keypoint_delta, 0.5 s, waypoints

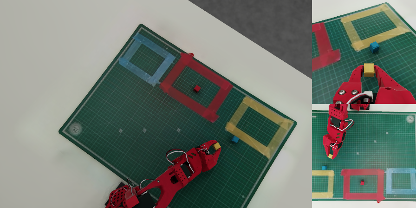R 168 713 19, 69 59 41, 51 0 -86, 15. Camera 764, 0 98 19, 100 0 0

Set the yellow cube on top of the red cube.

R497485560484494517475494548
